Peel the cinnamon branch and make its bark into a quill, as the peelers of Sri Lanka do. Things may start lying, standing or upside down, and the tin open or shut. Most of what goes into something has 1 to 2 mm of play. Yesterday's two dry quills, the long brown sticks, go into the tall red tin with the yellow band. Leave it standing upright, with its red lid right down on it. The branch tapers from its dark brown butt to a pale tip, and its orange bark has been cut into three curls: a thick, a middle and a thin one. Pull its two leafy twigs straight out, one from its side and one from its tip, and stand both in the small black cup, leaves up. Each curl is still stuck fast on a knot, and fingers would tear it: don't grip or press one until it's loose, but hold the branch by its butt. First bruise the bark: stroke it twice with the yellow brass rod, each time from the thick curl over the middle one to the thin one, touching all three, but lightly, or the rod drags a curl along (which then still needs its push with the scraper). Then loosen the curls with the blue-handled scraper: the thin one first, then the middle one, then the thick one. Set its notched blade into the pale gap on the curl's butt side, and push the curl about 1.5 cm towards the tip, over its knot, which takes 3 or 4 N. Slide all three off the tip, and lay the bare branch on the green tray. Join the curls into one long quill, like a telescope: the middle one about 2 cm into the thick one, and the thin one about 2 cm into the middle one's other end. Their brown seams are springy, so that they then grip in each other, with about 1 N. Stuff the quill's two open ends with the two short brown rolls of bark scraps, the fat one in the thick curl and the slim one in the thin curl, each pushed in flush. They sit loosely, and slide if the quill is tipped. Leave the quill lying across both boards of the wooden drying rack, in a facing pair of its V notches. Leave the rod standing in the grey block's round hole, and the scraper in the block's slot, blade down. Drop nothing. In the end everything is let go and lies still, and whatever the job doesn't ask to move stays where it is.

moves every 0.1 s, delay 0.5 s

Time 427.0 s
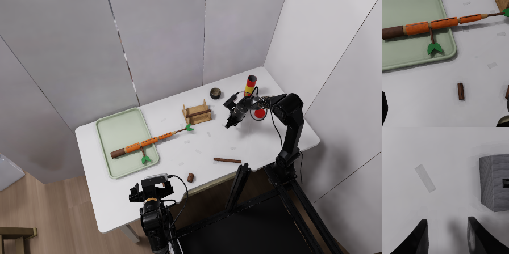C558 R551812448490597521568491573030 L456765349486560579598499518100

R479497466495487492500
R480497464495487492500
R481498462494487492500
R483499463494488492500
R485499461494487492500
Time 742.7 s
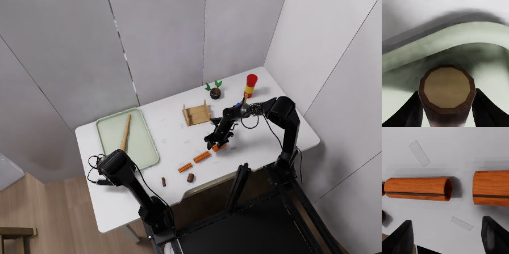C558 R523808409468592477584539537055 L408821393502590543400499506040

R493503500490524496500 L513472502497513501500
R494503500490524496500 L516480501496518501500
R495503499490524495500 L518487500495521502500
R495503499489524495500 L519492500494523503500
R495504498489524495500 L519494500494524504500
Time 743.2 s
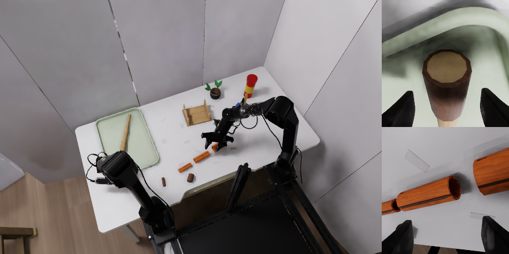C558 R521809408465590474593537500055 L408816393502591542400499507054

R495504498489524495500 L519494500494525504495
R495504498489524495500 L518493499494526504495
R495504499489524495500 L518493499494526504495
R496504499489524495500 L518493499494526504500
R496504499489524494500 L517494499493526505500
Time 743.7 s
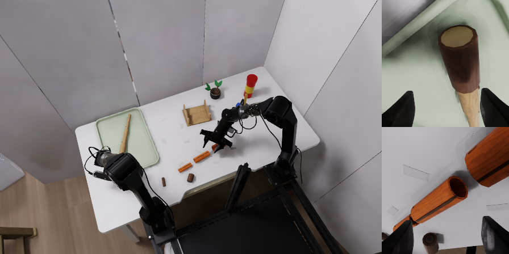C558 R518810408461589474589529466055 L413809392507593536404496529054

R496504499489523494500 L517494498493526505500
R496504499489521495500 L517493498493526505500
R496503500490520496500 L517493497494525504500
R497502500493515497500 L516493498494525504500
R498502500495511497500 L516493498494525505500
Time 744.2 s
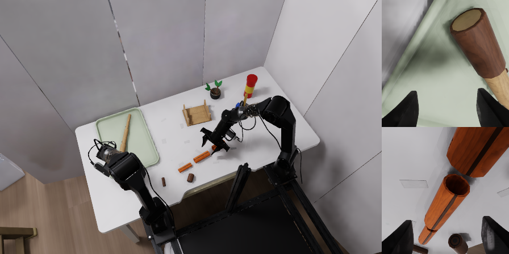C558 R517812408459587474577518438055 L418807391512596527417494555048

R499502500497507498500 L515493498494524505500
R500501500498504499500 L513494497494521504500
L511495498495518503500
L510495498495517503500
L510495499495517503500
